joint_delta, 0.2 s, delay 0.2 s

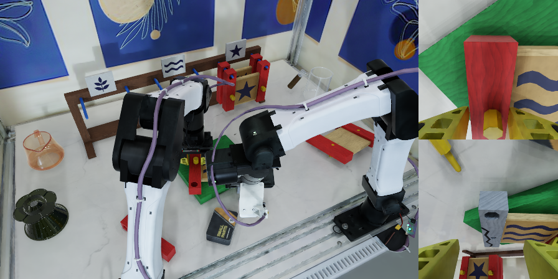R joints 72 107 82 -69 30 -84, 183 -20 99, 45 -21 -87, 38 92 -3, 56. L joints -36 118 95 -66 1 -13, 318 66 59, 0 -1 -100, -39 -92 1, 32. Camera -200 257 693, 65 -29 -70, -41 -91 0

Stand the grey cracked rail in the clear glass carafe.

R498503509503502505501 L500500500500500500494
